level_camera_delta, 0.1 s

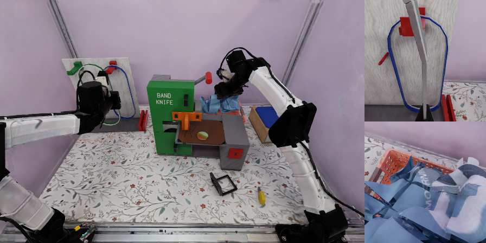R 192 445 728, -22 80 55, 93 0 37, 74. L -302 384 648, -4 16 99, 100 0 4, 2. Camera 647, -1 64 77, 100 1 0

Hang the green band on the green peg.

R500500500500500500501 L469508494499511501498
